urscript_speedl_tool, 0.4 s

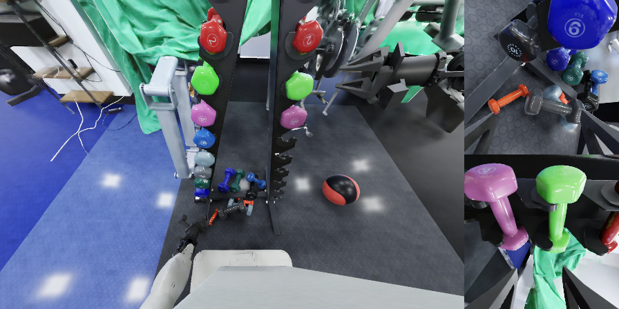R 288 194 382, -85 31 42, -32 -95 6, 46. L -175 907 179, 13 63 77, 68 -62 39, 88. Base. Camera 1168, 0 82 57, 100 0 0

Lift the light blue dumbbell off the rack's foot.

speedl(in_tool([0.004, 0.002, 0.004, -0.01, 0.00, 0.00]), a=5) # right
rq_move(122) # right
speedl(in_tool([-0.001, -0.001, 0.000, 0.00, 0.00, 0.00]), a=5) # left
rq_move(5) # left
set_base([0.008, -0.013, -0.039])
